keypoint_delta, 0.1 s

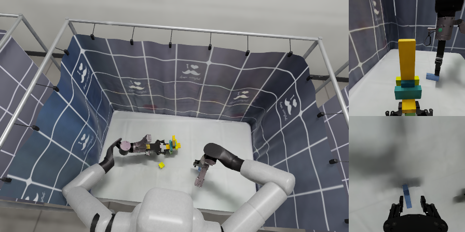R 172 1203 290, -13 99 -1, -93 -12 35, 39. L -30 1163 402, 93 34 14, 15 0 -99, 30. Camera 1272, 1 88 47, 100 -2 0

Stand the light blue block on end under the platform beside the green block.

R495498498525498503512506495 L500500500496500530505500470
